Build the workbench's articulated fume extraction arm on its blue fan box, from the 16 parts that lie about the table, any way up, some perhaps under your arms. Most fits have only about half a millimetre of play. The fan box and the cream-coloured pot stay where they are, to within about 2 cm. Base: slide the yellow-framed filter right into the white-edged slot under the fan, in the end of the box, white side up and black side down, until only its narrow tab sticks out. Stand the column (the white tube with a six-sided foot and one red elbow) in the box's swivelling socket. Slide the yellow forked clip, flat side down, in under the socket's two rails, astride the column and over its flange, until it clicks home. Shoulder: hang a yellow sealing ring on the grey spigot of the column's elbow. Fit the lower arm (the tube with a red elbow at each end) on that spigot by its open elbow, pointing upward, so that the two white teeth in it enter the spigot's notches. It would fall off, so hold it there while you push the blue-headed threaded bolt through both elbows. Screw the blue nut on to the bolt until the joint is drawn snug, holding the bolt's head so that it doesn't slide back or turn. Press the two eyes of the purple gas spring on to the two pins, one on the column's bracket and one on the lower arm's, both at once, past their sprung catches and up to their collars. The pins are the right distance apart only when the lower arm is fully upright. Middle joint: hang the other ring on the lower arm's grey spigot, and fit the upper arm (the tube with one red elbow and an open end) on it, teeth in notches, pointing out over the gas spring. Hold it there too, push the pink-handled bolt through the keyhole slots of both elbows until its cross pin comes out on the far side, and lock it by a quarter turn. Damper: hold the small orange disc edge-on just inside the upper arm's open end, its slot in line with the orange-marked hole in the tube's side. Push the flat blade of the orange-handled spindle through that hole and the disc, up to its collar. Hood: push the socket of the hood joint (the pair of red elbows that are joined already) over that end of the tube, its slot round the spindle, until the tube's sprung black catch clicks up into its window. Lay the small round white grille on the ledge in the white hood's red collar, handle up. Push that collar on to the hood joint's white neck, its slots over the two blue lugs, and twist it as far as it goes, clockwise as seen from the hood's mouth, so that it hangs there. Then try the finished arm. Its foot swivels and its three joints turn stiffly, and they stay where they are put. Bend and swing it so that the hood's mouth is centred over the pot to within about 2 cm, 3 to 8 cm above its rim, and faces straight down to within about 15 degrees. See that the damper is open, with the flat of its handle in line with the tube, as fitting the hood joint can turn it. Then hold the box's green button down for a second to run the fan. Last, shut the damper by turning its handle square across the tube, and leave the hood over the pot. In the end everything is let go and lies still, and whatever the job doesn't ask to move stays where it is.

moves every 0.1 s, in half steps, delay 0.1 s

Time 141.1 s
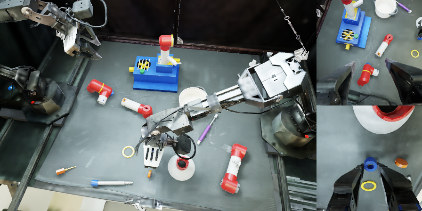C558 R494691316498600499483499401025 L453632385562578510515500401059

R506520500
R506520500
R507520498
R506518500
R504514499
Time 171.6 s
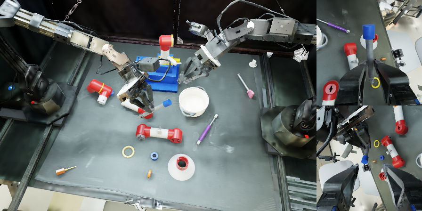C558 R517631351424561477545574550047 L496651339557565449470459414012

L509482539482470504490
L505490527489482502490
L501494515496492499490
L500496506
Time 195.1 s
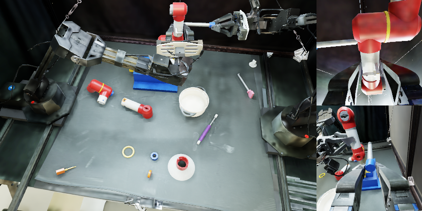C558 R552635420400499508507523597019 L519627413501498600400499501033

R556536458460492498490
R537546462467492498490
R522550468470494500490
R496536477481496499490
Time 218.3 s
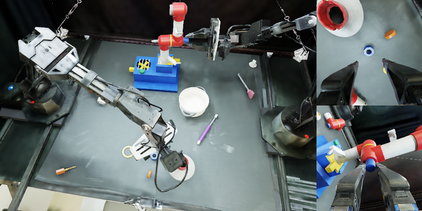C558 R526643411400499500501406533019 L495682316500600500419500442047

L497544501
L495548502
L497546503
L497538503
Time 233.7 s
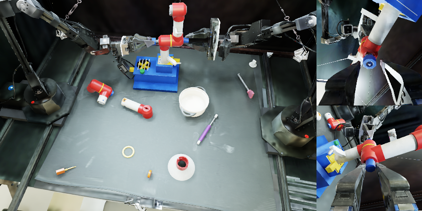C558 R526643411400499500501406533019 L498644411600497503499548588040

hold
hold
hold
hold
hold
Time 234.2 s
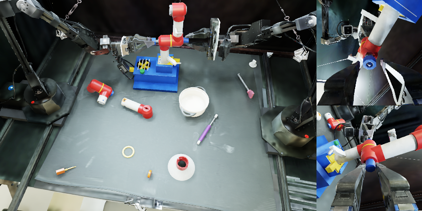C558 R526643411400499500501406533019 L498644411600497502499548588041

hold
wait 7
L504502499455502501500
L506500500408504501500
L506500500387506500500
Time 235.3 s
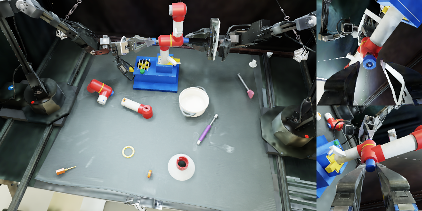C558 R526643411400499500501406533019 L498644411600498502500564577041

L504496499386504499500
L502498501384502498500
L501498498384502498500
L500500500384502498500
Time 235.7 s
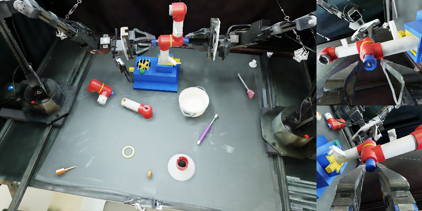C558 R526643411400499500501406533019 L499644411600499501501599511041

L499500502381502499500
L499500502381502499500
L500502500384502498500
L501498503384502498500
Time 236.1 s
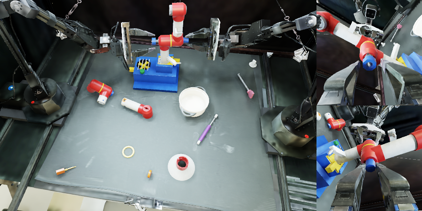C558 R526643411400499500501406533019 L499645410600499501501571430041

L501498504384502498500
L501498504386502499500
L497498508386500499500
L497498508386500499500
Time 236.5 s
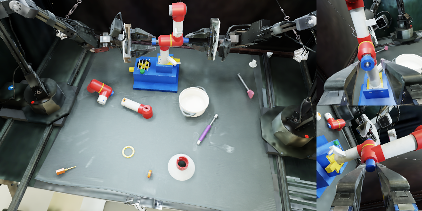C558 R526643411400499500501406533019 L499645409600499500500510400041

L498498510386500499500
L499498508386500499500
L499498508386500499500
L499500508386502499500
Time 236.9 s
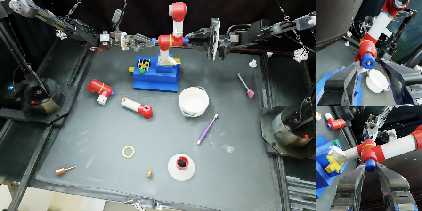C558 R526643411400499500501406533019 L499644409600498500499436423041

L501502509386502499500
L501504509387500500500
L499506508387500500500
L500506506386502499500
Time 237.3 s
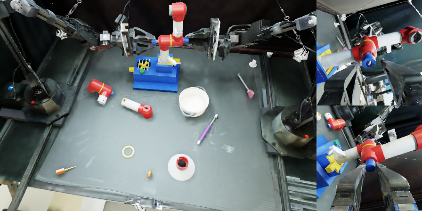C558 R526643411400499500501406533019 L499643409600498500498400491041

L499506508386502499500
L499506508430500500500
L499506508476500502500
L500508506
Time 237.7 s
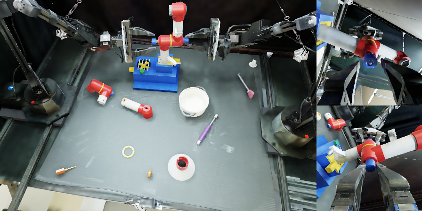C558 R526643411400499500501406533019 L499643409600498500498412548041

L500508506
L499506508
L499506508
L500504506
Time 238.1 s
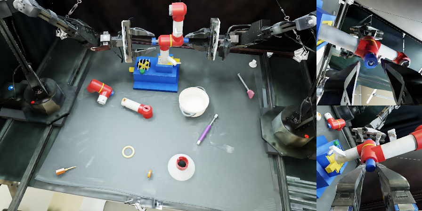C558 R526643411400499500501406533019 L499643409600498500498413549041

L501504504
hold
hold
hold
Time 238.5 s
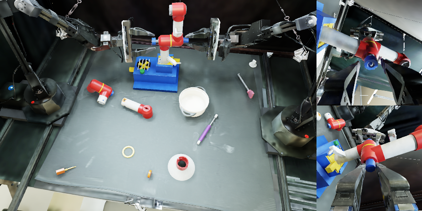C558 R526643411400499500501406533019 L499644410600499500499412548041

hold
L500502500496500499500
L500500500492500497500
L498498499490500498500
L498500499490500498500
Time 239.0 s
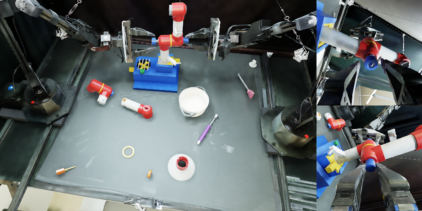C558 R526643411400499500501406533019 L499644410600498500498414551041

L498500499490500498500
L498500499489500500500
L499500497487500500500
L498500499487500500500
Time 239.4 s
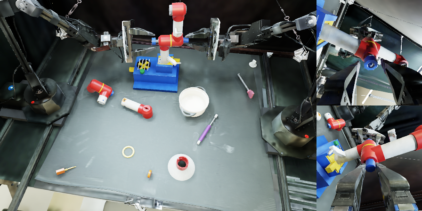C558 R526643411400499500501406533019 L499644410600498501498416555041

L499500497492500499500
hold
L497500497
L499500496
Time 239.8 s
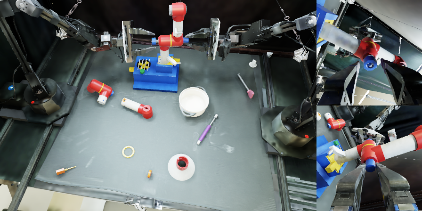C558 R526643411400499500501406533019 L499643411600497501497418557041

L499502496
L498502495
L497502497
L499502497
hold
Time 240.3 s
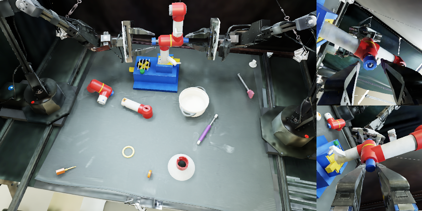C558 R526643411400499500501406533019 L499643410600497501497419558041

hold
L498500499500500500460
L499502497502500501460
L501500498500500500474
L500500500502500501476
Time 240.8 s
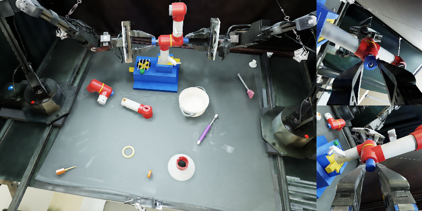C558 R526643411400499500501406533019 L499644410600497501497419558026

L500500500500500500476
L500498500500500500476
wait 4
L500500500547500500490
L501500498591498501490
L503500499614498501490
L503498499619498501490
L504498501619498501490
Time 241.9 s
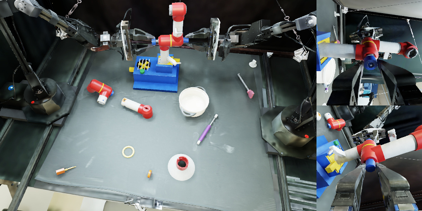C558 R526643411400499500501406533019 L499644410600497501497400506026

L504498501619498501490
L503498499621496501490
L504498501621496501490
L502498501619496501490
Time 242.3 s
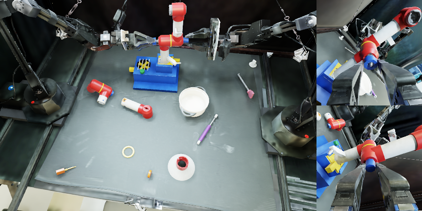C558 R526643411400499500501406533019 L499644410600497501498425434026

L502500501619496501490
L501500498618498502490
L500500500618496502490
L503498499619496501490
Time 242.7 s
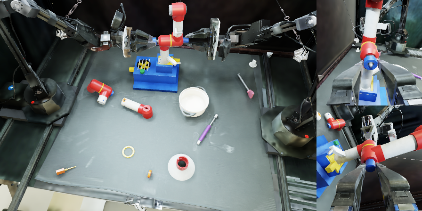C558 R526643411400499500501406533019 L500644410600498500500495400026

L502498501617496500490
L500500500615498499490
L502500501615498499490
L501500498617498500490
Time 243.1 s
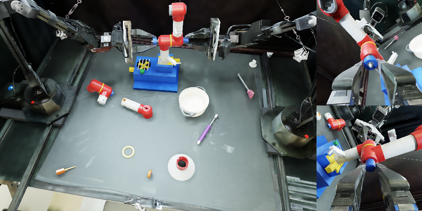C558 R526643411400499500501406533019 L500644411600498500502568426026

L501500498615496499490
L502500501613496499490
L502500501615496499490
L500500500614498501490
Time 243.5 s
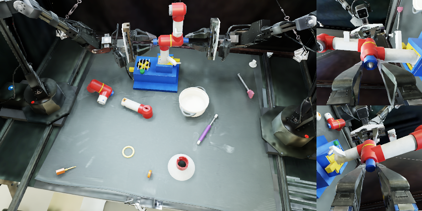C558 R526643411400499500501406533019 L500644411600498501502600497026

L500500500614498501490
L502498501615498499490
L504502501615498499490
L502500501571500498490
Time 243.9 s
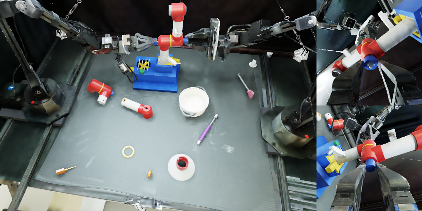C558 R526643411400499500501406533019 L500644411600498501501574568026

L502500501526500499490
hold
hold
hold
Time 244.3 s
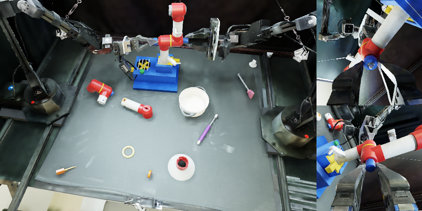C558 R526643411400499500501406533019 L500643411600498501501557582025

L501500503498500499517
L501500503498500499517
L502500501498500499513
hold
hold
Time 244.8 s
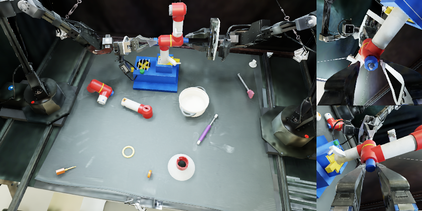C558 R526643411400499500501406533019 L500644410600498500501557582040

L501498504
hold
hold
hold
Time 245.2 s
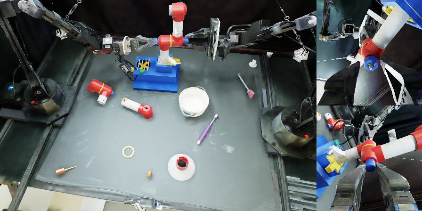C558 R526643411400499500501406533019 L501644411600497501501558582040

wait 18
L498502499502500501500
L501500498506500500500
L498498499508498501500
L498500499508498501500
L498500499508500501500
L499500497508500501500
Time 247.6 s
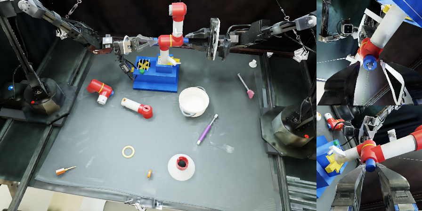C558 R526643411400499500501406533019 L501644411600498501500554584040

L498500499506500500500
hold
hold
hold
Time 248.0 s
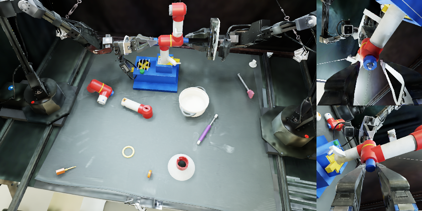C558 R526643411400499500501406533019 L501644411600498501500553585040

hold
hold
L499500497500500500460
L499500497501500503460
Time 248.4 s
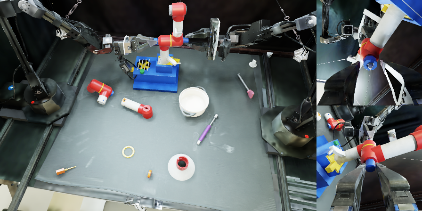C558 R526643411400499500501406533019 L501644411600498501500552585033

L499500497500500500475
L499500497500500500476
L499500497500500500476
L498500499500500500476
L499500497
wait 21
L499500502500500500517
L500500500500500500517
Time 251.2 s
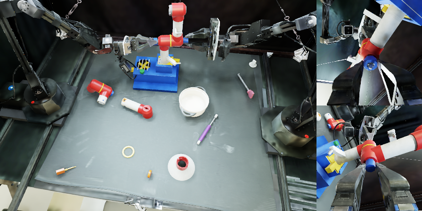C558 R526643411400499500501406533019 L500644411600498501500552586026

L500500500500500500514
L501502504
hold
hold
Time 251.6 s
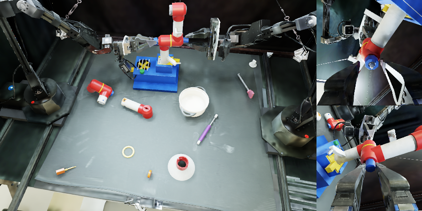C558 R526643411400499500501406533019 L500644411600498501500552586041

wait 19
L503498499502500501500
L500500500506500502500
L500498500508500501500
L500496500508500501500
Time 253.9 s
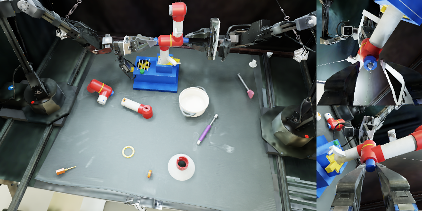C558 R526643411400499500501406533019 L500644411600499501499550586041

L500494500
L501494498
L499494497
L499494497
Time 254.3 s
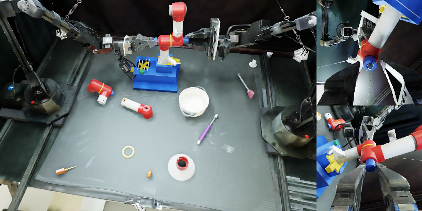C558 R526643411400499500501406533019 L500644411600499501499548588041

L498494499
L499494497
hold
hold
hold
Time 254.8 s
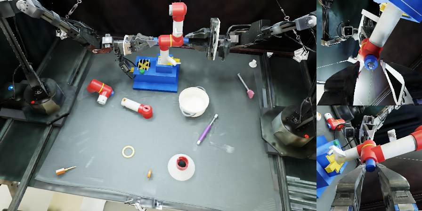C558 R526643411400499500501406533019 L500643411600499501499548588041

L500500500500500500460
L501502498500500500460
L501502498500500500474
L501500498500500500476
